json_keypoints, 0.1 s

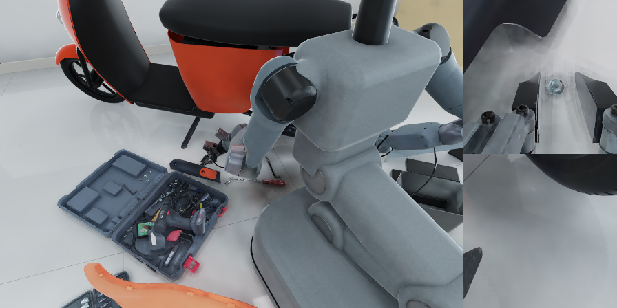R 290 -335 98, 76 22 -60, 28 -96 0, 101. L 505 253 20, 37 58 -73, 84 -54 0, 26. Camera -390 541 1033, 62 -32 -71, -46 -89 0
{"right": {"points": [197.8, -361.8, 170.2, 272.5, -276.7, 97.7, 306.6, -393.3, 97.7]}, "left": {"points": [460.6, 183.8, 107.3, 524.3, 240.4, 19.7, 485.6, 265.4, 19.8]}}

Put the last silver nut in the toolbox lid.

{"left": {"points": [460.8, 182.6, 100.5, 524.6, 239.0, 12.9, 485.8, 264.2, 13.0]}}
